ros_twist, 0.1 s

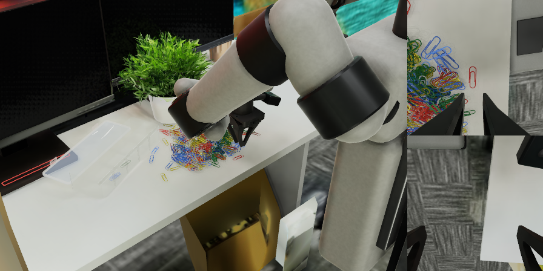R 295 -271 225, -4 1 -100, 100 1 -4, 89. L 385 -114 55, -2 0 -100, -99 16 2, 18. Camera -270 646 773, 59 -57 -58, -70 -72 0

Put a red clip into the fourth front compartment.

right_twist: {linear: {x: 0.001, y: -0.005, z: 0.007}, angular: {x: 0.00, y: 0.00, z: 0.00}}
right_gripper: {position: 0.089}
left_twist: {linear: {x: -0.007, y: -0.003, z: -0.022}, angular: {x: 0.01, y: 0.00, z: -0.05}}
left_gripper: {position: 0.019}
